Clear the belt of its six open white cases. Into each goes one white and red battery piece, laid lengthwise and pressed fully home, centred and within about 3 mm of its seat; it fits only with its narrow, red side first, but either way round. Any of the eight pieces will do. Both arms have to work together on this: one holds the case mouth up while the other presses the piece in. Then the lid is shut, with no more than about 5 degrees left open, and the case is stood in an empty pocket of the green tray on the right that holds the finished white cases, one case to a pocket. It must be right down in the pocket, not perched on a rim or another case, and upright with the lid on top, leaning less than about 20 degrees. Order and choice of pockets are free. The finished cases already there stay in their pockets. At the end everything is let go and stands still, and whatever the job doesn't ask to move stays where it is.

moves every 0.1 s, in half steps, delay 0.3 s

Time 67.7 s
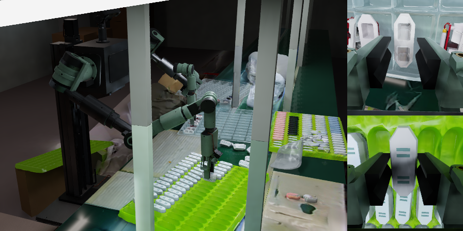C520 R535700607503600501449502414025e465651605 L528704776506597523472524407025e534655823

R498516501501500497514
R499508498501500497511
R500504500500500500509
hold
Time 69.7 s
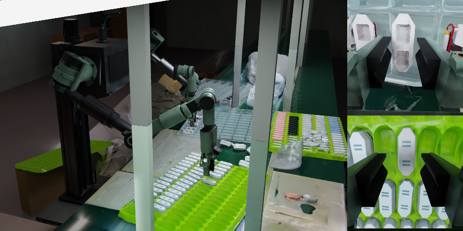C520 R535695607504600501450503414034e466650604 L528705776506597523472524407025e533657825

L501506502
L500504500
hold
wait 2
L500498500
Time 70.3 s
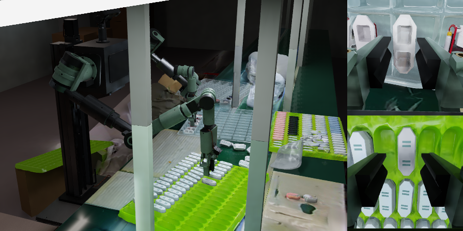C520 R535695607504600501450503414034e466650604 L528706776506597523472524407025e533657825

L500496500
L499498498
L499498498
hold
hold
hold
hold
L499500498
L499500496
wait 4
L499500503
L501498504
hold
hold
hold
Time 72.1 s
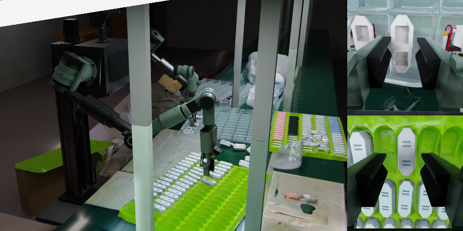C520 R535695607504600501450503414034e466650604 L528705776506597523472524407025e533657824

hold
L500504500
L500506500
hold
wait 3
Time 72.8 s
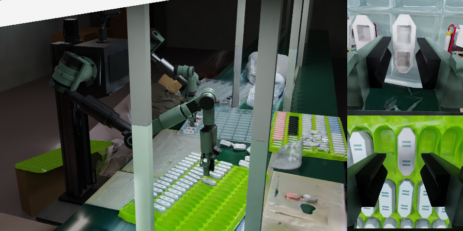C520 R535695607504600501450503414034e466650604 L528706776506597523472524407025e533657825

L500502500
L500504500
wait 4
L500500500500500500495
L500502500500500500495
L500502500500500500495
L500500500500500500492
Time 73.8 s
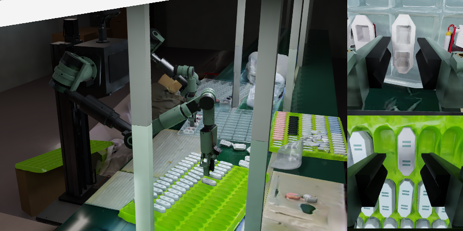C520 R535695607504600501450503414034e466650604 L528706776506597523472524407026e533657825

L500500500500500500495
L500502500500500500495
L499502498500500500506
hold
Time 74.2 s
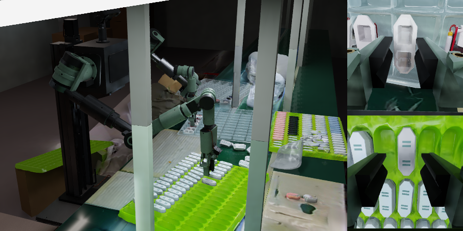C520 R535695607504600501450503414034e466650604 L528706777507597523472524407022e533657825

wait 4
L500500500500500500514
L502500499500500500506
hold
hold
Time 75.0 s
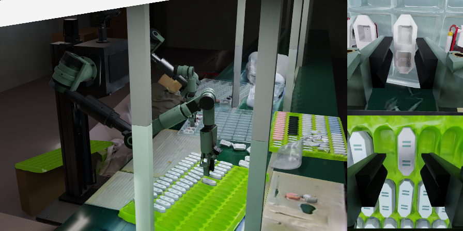C520 R535695607504600501450503414034e466650604 L528706776507597523472524407025e533657825

hold
hold
hold
hold
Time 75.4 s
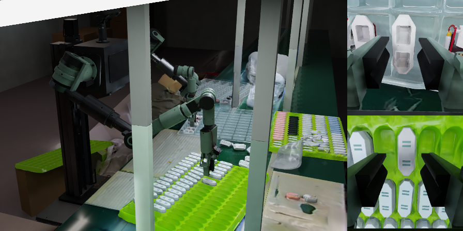C520 R535695607504600501450503414034e466650604 L528706776506597523472524407029e533657824

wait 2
L499492498
L499486498
L499482498
L501478497
L502482499
L500488500
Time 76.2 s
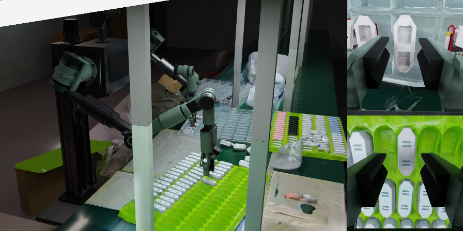C520 R535695607504600501450503414034e466650604 L528704776506597523472524407029e533657824

L500498500
L500506500
L500504500
hold
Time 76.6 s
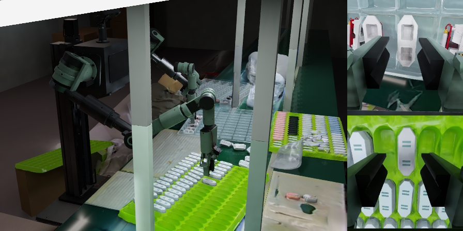C520 R535695607504600501450503414034e466650604 L528701776506597523472524407029e534656822

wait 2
L500500500501500497506
L500500500501500497506
L498500501500498500496
L498500501500498500494
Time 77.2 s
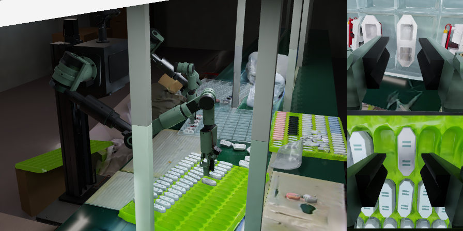C520 R535695607504600501450503414034e466650604 L528702776507597523472524407030e534656822

L500502500501500497495
hold
hold
hold
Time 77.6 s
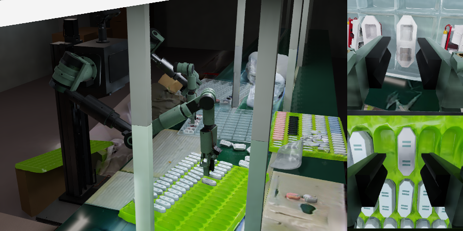C520 R535695607504600501450503414034e466650604 L528702776507597524473525407026e534656822

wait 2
L501506502501500502500
L499514503
L498516501
L498514501
L500506500
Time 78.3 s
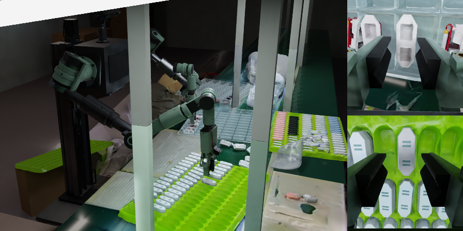C520 R535695607504600501450503414034e466650604 L528703776507597524473525407026e533657822

hold
hold
hold
L499500498
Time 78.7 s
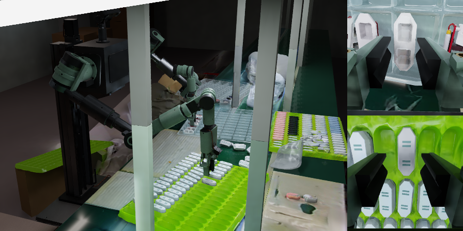C520 R535695607504600501450503414034e466650604 L527705776507597524473525407026e533657823

L498500497
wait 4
L501502502
L501506502
L500506500
L501506502
L501504502
hold
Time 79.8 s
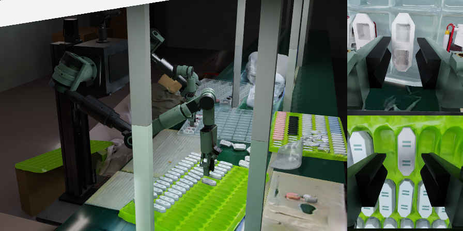C520 R535695607504600501450503414034e466650604 L528705776507597524473525407026e533657823

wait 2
L500502500498502501495
L500502500498502501495
L500500500500500500495
L500500500500500500492
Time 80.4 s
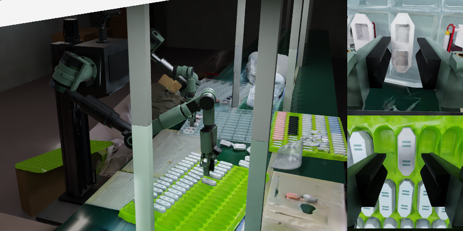C520 R535695607504600501450503414034e466650604 L528706776507597523472524407025e533657824

L500502500500500500495
L502502499500500500494
L502500499500500500495
L500500500500500500495
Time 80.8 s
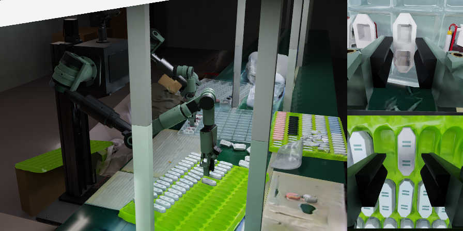C520 R535695607504600501450503414034e466650604 L528706776507597524472525407021e533657824

L499502498500500500506
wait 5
L501496497498500501504
L501492497
L499486498
L500480500
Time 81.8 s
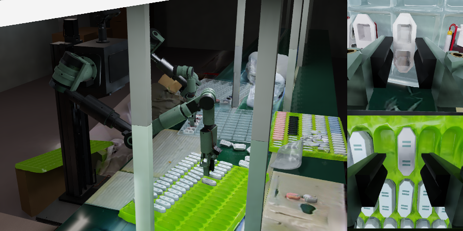C520 R535695607504600501450503414034e466650604 L528705776507597524472525407021e533657824

L502488499
hold
hold
hold
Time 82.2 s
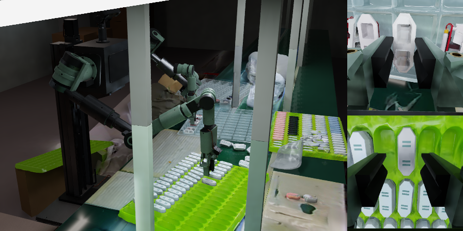C520 R535695607504600501450503414034e466650604 L528703776506597523472524407020e534656823

L499484498
L499466496
L487472444498512501500
L474484395498522504500
L465492365496546508500e511466387
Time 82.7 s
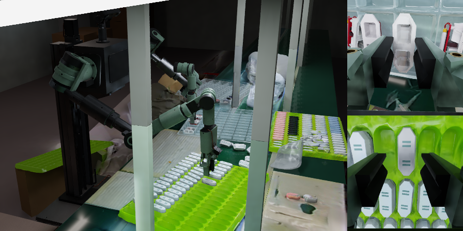C520 R535695607504600501450503414034e466650604 L528700776506597523472524407020e534655817

L462500348493568512500e508456389
L462500345492574513500
L461500343491576511500
L461500343491578508500
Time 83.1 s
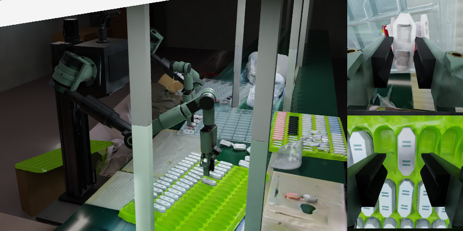C520 R535695607504600501450503414034e466650604 L522698753507598519447520418020e536651801

L461500346492578506500
L461500346492574503500
L461498343492574503500
L465506360494560502500
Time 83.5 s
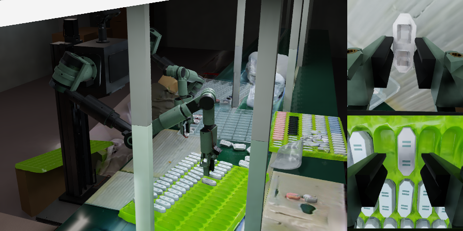C520 R535695607504600501450503414034e466650604 L513698719507599509408510463020e534641778

L469514377494544499500
L481520431497522499500e476468456
L492522481e499482488
L502512496
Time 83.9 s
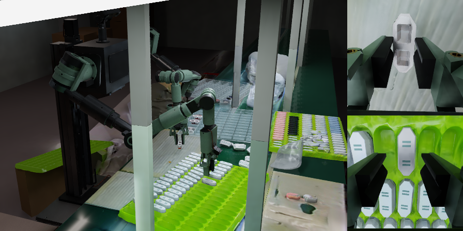C520 R535695607504600501450503414034e466650604 L505700687508600500401508513020e526631759

hold
hold
hold
hold
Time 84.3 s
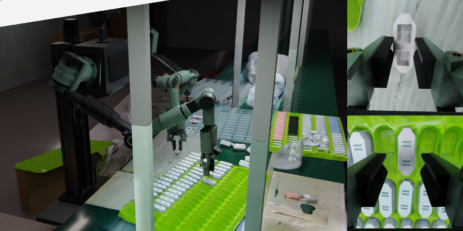C520 R535695607504600501450503414034e466650604 L504703682508600499402508518020e523628754

L503506501
L504512499
L503512501
L500512500e508488502
L500506500500500500516e508486502
L502500499500500500516
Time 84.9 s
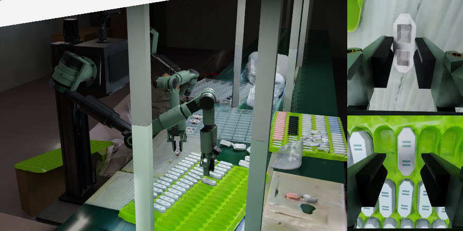C520 R535695607504600501450503414034e466650604 L504705682507600499402508518020e523628754

L502500499500500500513
hold
hold
hold
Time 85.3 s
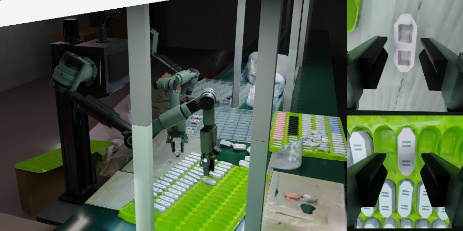C520 R535695607504600501450503414034e466650604 L504706682507600499402508518035e524626755

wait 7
R490498525500496500540 L498490501500500500510
R480496549500492500540 L498478501498500501510
R462496595499488503531 L519464507497500499537
R448496628499484503512 L539454515496498501532
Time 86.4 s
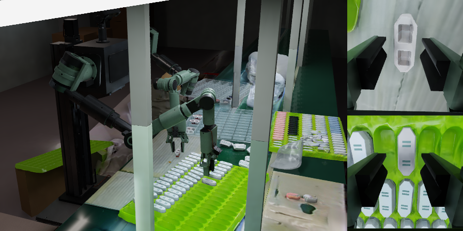C520 R535695609504600501450503413044e466651607 L504705681508600499402508518037e525626755

R444498640498480501500 L588470528491496501522e565476562
R442500641498480501500 L630488541487496499506e579486594
R441502642499480503500 L650494549487496499500
R444502643499480503500 L650498549486496500500
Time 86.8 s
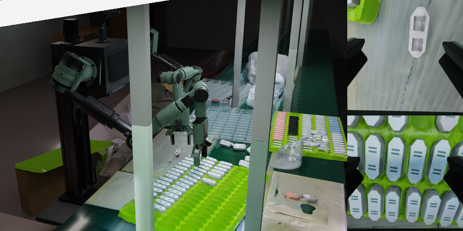C520 R525694633503600501460502408074e464656618 L513698684506600494402507518074e532623763

R445504635500482500500 L642502548486494500500
R446508629500482500500 L637502548487494502500
R456522608498484501500 L642504548487494502500
R465532588498488501500 L647506549487494502500
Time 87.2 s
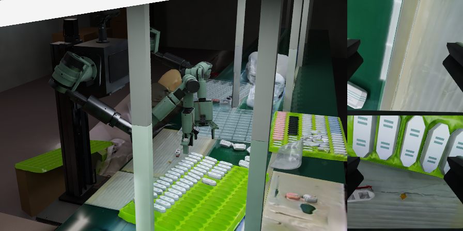C520 R514694660501600500472501404074e461660634 L541697694507599486402510515074e545622781

R480524549501494502500e491508508 L626518541487496502500
R493514514e503502483 L607528535488494501500e502520539
R500506500 L563528519494496502500
L524522503
